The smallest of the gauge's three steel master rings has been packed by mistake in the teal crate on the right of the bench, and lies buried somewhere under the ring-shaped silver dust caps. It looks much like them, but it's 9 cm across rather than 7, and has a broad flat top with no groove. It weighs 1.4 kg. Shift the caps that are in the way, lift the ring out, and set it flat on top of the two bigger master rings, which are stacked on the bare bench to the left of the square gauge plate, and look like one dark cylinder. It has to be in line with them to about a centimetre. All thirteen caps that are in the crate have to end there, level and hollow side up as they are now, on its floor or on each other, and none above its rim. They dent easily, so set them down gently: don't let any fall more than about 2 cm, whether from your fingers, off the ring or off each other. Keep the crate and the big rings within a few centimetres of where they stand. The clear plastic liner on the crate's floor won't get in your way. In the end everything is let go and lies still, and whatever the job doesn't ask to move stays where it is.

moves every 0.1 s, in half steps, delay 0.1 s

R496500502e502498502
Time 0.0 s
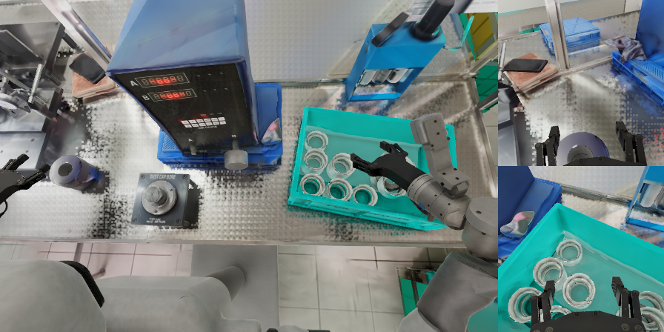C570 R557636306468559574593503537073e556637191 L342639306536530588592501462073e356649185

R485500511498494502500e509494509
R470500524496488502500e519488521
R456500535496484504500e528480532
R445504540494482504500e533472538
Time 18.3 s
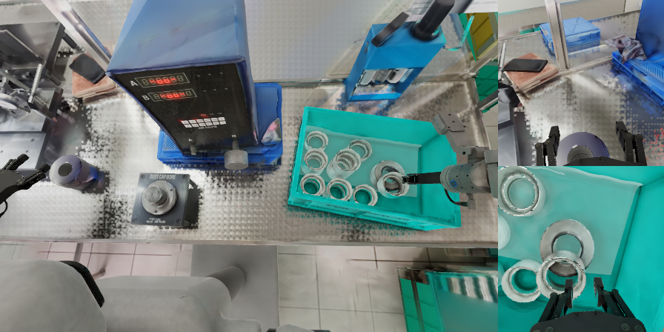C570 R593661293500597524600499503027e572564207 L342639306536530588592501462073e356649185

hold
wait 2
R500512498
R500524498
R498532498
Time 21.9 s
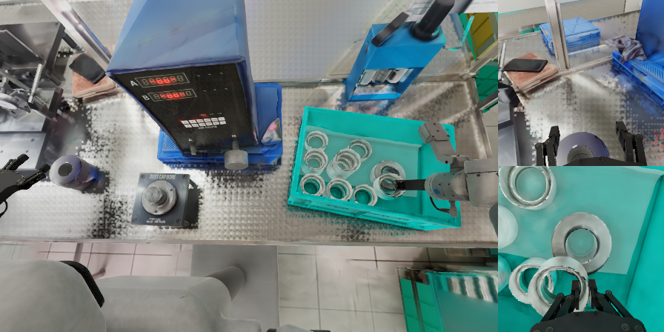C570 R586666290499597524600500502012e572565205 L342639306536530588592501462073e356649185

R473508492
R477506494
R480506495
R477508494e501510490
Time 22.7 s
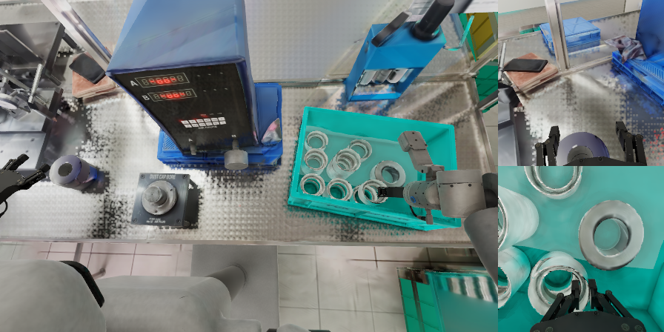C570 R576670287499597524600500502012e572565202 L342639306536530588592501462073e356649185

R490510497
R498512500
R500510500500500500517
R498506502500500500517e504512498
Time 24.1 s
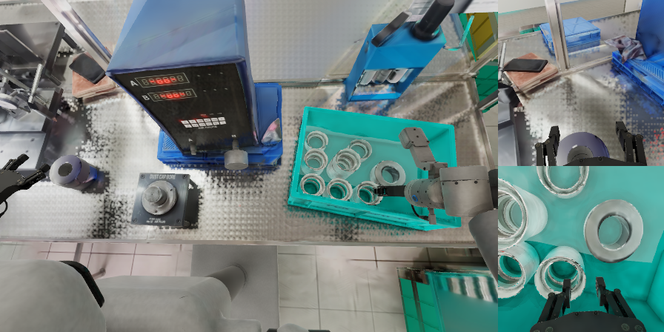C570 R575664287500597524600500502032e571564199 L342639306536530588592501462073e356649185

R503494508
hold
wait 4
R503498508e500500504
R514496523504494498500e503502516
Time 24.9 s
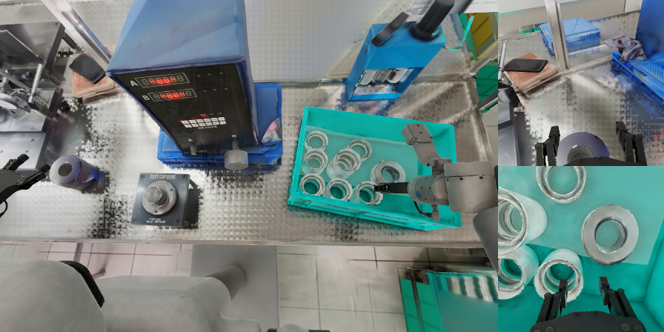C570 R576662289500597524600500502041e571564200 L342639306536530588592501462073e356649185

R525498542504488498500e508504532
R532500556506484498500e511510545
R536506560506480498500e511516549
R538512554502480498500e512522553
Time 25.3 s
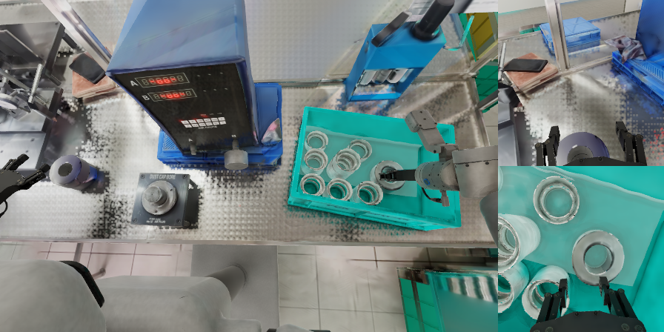C570 R581661298499596529599498513041e572566206 L342639306536530588592501462073e356649185

R539520543498482500500e512528551
R540528527496482502500e511534545
R541534509494486502500e508534535
R536534496492490503500e508532526
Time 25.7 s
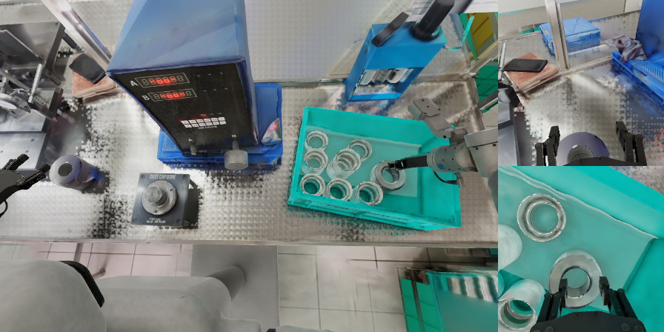C570 R589664306495596528596498527041e575571215 L342639306536530588592501462073e356649185

R529528490492494503500e505526518
R519520491494498502500e503516510
R508510493e500508504
R502504498
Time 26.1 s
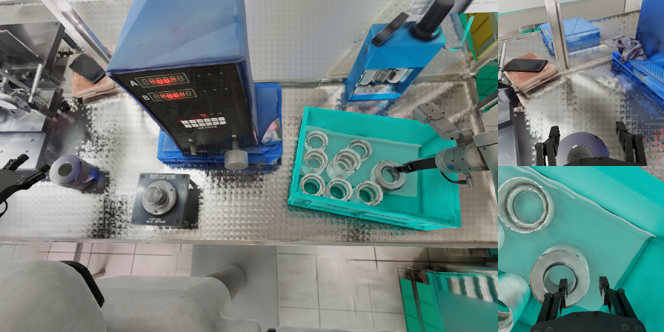C570 R594668305492597523595500531041e576576219 L342639306536530588592501462073e356649185

hold
hold
hold
hold
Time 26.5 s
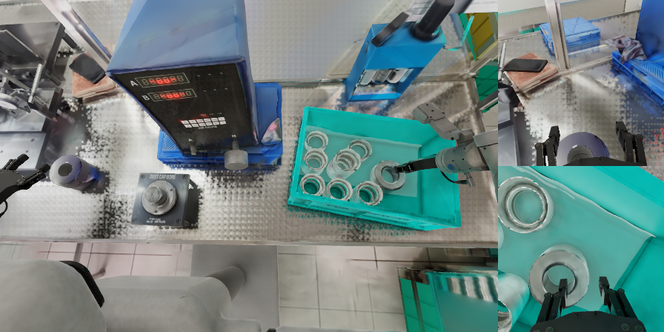C570 R594669305492597523595500531041e576576219 L342639306536530588592501462073e356649185

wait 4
R500512500
R498524500
R498532500
R500530500
R500530500
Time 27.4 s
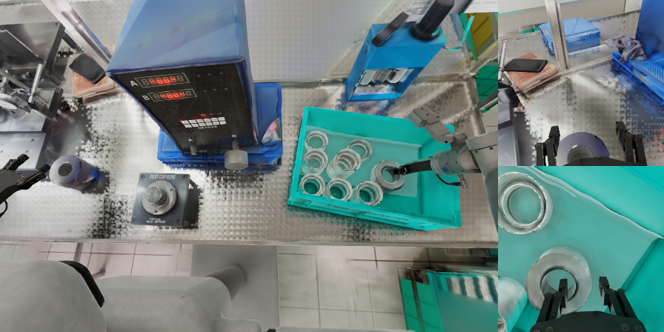C570 R594673305492597523595500531041e576580219 L342639306536530588592501462073e356649185

R500530500
R498530498
R500530498
R500518500500498500460
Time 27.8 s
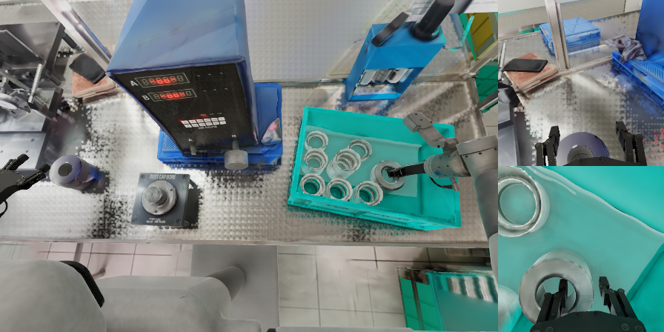C570 R594679305492597523595500531041e577584219 L342639306536530588592501462073e356649185

R502508498500498498460
R502500502500500498472
R502498504502500500473
R502498502500500500473
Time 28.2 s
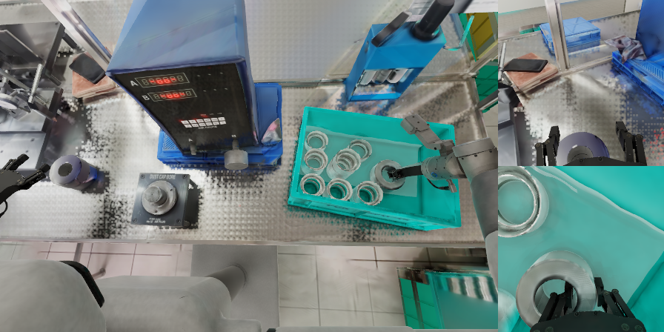C570 R594681305492597523595501531027e577584220 L342639306536530588592501462073e356649185

R500498502500500500474
R500492506
R501484510
R501460514
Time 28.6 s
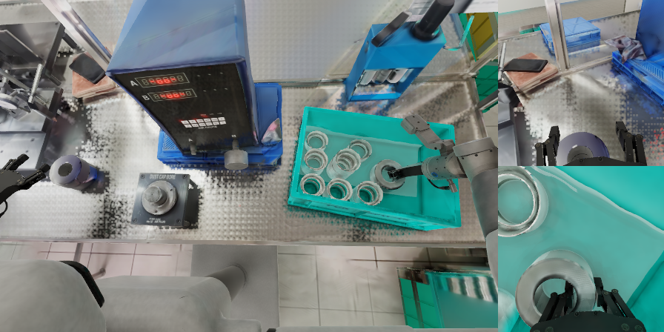C570 R594681304492597522595501531026e577584220 L342639306536530588592501462073e356649185

R499438518
R498400524
R498372522506500500490
R467372520508500499490
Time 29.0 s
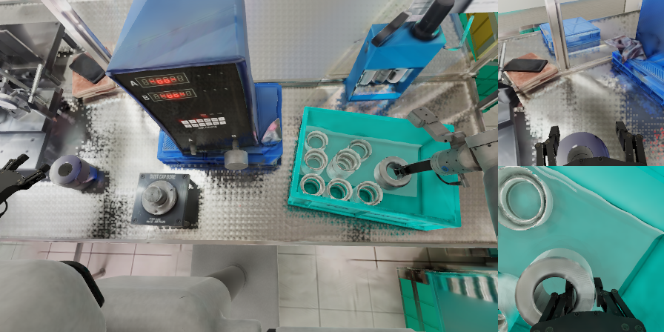C570 R594670304492598519595502531025e576580219 L342639306536530588592501462073e356649185

R437386512508498499490
R416398504506498502490
R422398503
R458432507
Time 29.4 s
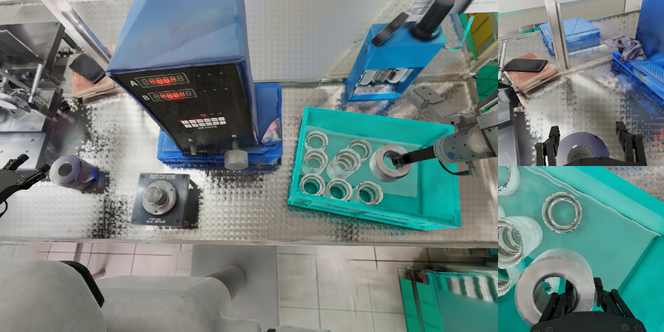C570 R582650304492597521595501530025e574570214 L342639306536530588592501462073e356649185

R485468509e492478499
R502486506e494486502
R500488504
R498490506
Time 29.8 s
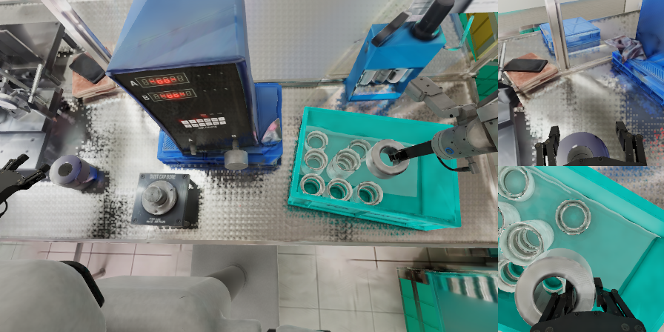C570 R578646305492597522595500531025e573566212 L342639306536530588592501462073e356649185

R498488506
R498488506
R500492504
R500494504
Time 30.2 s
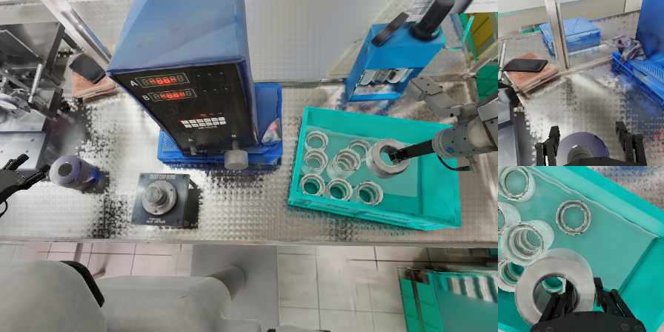C570 R578645305492597523595500531025e573566212 L342639306536530588592501462073e356649185

hold
hold
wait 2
R486498503500494500490e498496504
R447494510500480500490e497492508
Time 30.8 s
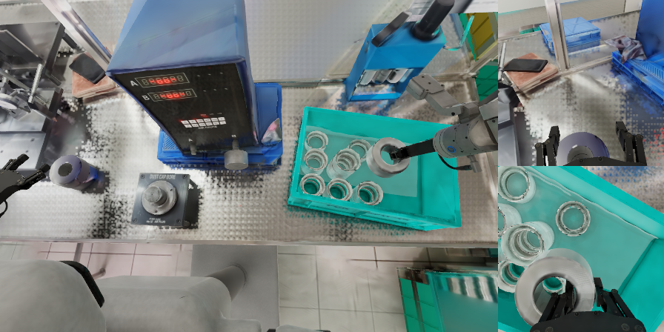C570 R578644305492597523595500531025e573566213 L342639306536530588592501462073e356649185

R393490511500462502490e495488514
R342488505500446504490e493484519
R311490489500434504490e492482525
R295496464498426504490e490482531
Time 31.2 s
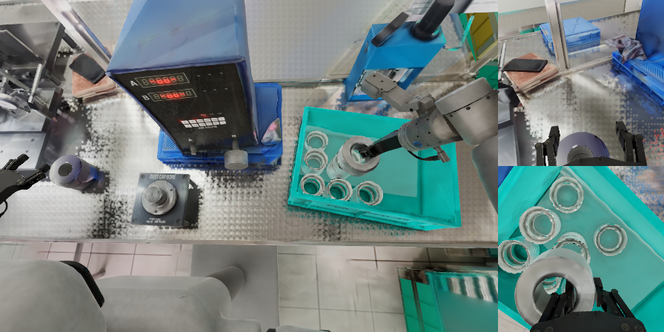C570 R554641307484597521581501558025e572563216 L342639306536530588592501462073e356649185

R295504432494422502490e490482535
R309510407492422501490e489484537
R336514393490428501490e491488537
R372516393490436501490e492494533
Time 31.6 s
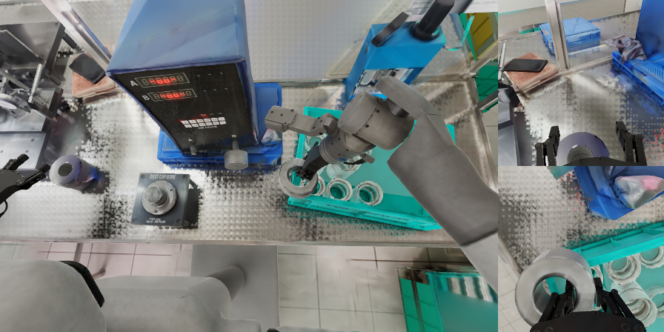C570 R514641293475597506539504592025e570559222 L342639306536530588592501462073e356649185

R413516408492450501490e494496524
R452512439494472500490e497498514
R482508473496490500490e500502506
R495504492
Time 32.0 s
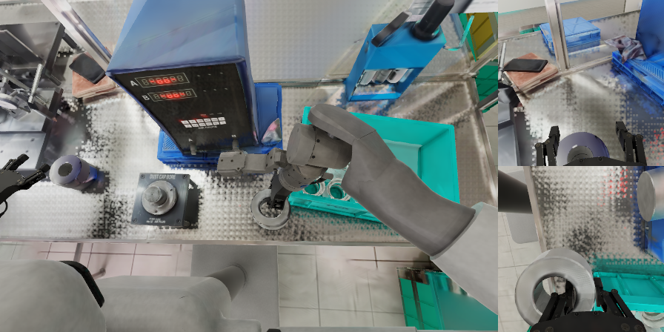C570 R498643279475597495511508599025e568558226 L342639306536530588592501462073e356649185

R500502496
hold
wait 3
R498506500e502504502
R492514507502502500490e501506510
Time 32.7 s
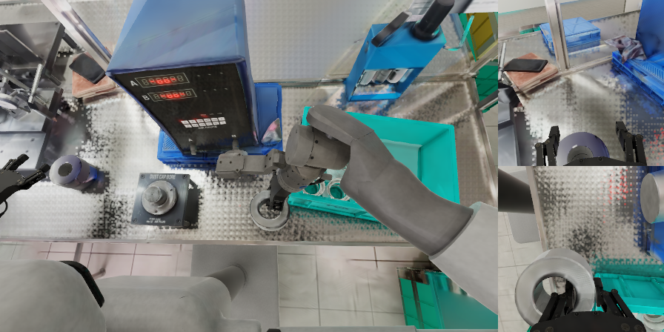C570 R498643278474596493510509599025e568558227 L342639306536530588592501462073e356649185

R483522515504504502490e500508522
R475532516504506502490e498512532
R469542516504506500490e497518542
R467550516504508500490e495524548
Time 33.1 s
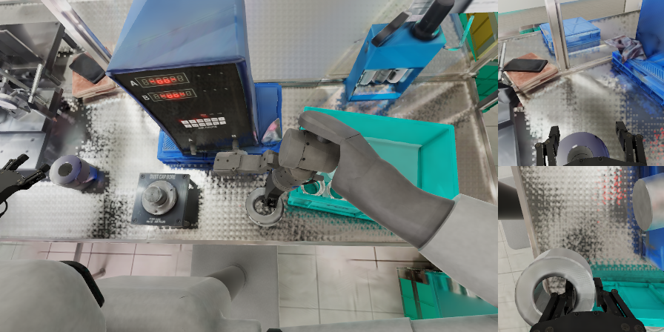C570 R494648282474596498514506599025e568561232 L342639306536530588592501462073e356649185

R465554510502508500490e495532550
R466558506502508500490e495538550
R466558502502508500490e497544548
R470556498502508498490e497548542
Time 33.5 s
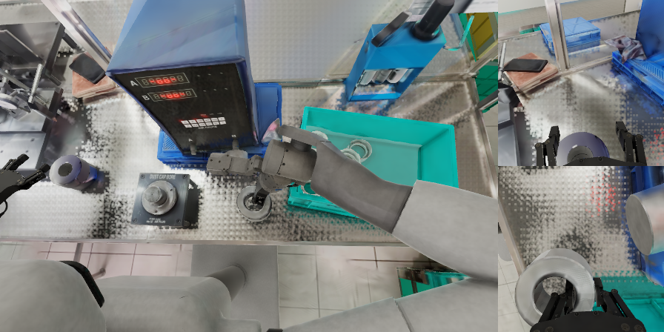C570 R488659285474597504522502598025e567567241 L342639306536530588592501462073e356649185

R472550494502506498490e497548536
R477544490500504500490e496544528
R481536489500504500490e497538520
R485526491500504498490e497530516
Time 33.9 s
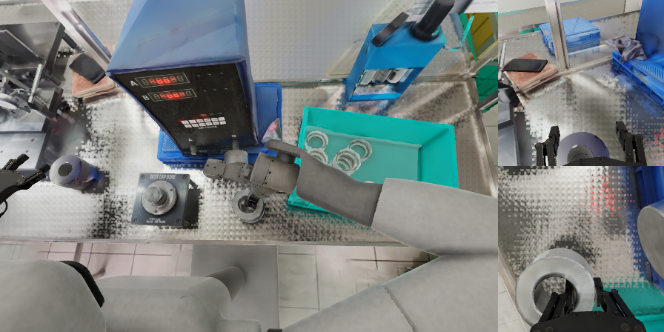C570 R484669285476597506528500596025e567576248 L342639306536530588592501462073e356649185

R487514493e499520510
R492504495e500508504
R496500498
R496498500
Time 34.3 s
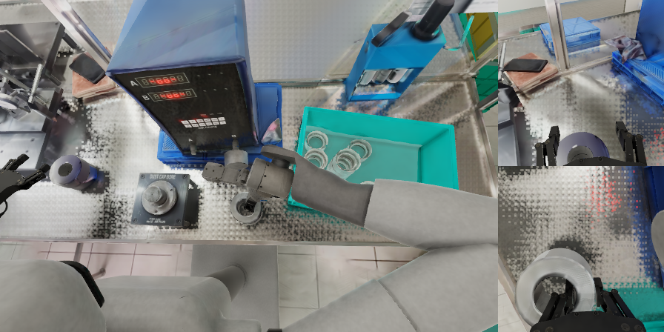C570 R483672284477597506529501596025e567580250 L342639306536530588592501462073e356649185

R496498500
R496498500
R496498500
R496498500
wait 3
R500512500
R500524500
R502532498
R504532498e491492513
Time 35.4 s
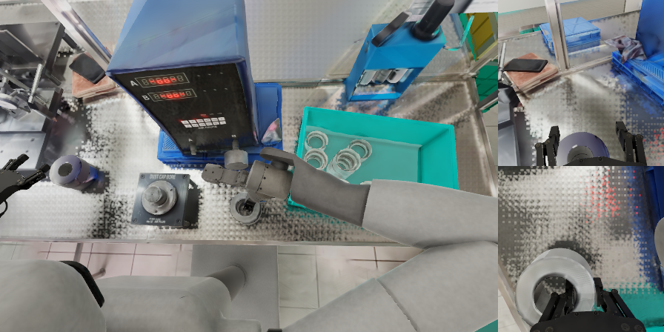C570 R482674284477597507528500596025e566580251 L342639306536530588592501462073e356649185

R504532498e489490515
R506528500
R504522502
R502518498
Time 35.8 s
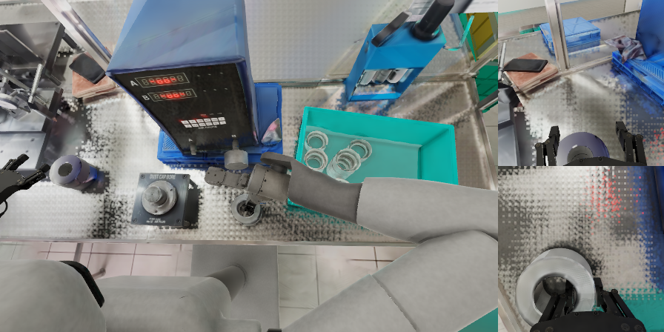C570 R482679284477597507529500596025e565580253 L342639306536530588592501462073e356649185

R502510498500500500517
R504504498500500500517
R504502498500502500514
R508506497
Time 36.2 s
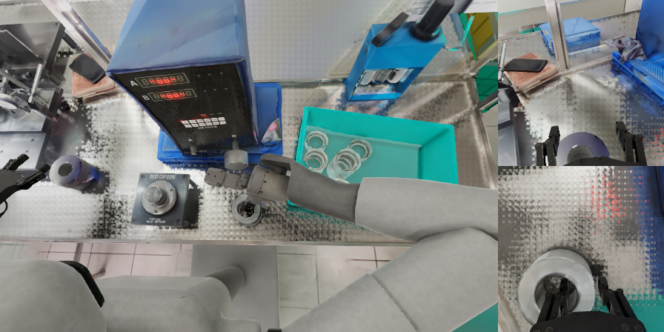C570 R482681285476597507528500596038e564580254 L342639306536530588592501462073e356649185

R508506497e496494504
R508506495e496494504
R506504498
R504458500
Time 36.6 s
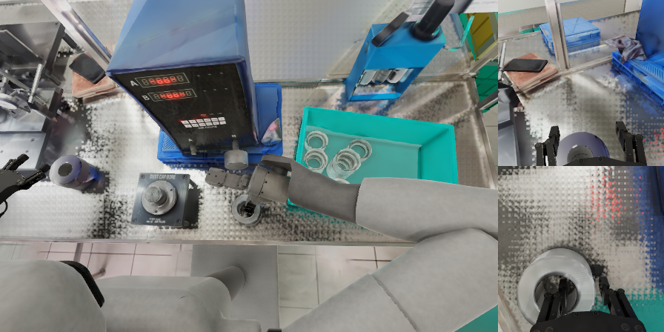C570 R482681284476597508529500596041e564580254 L342639306536530588592501462073e356649185

R502414498
R526396524504504506531
R557404540507510510531
R573408547507516512520
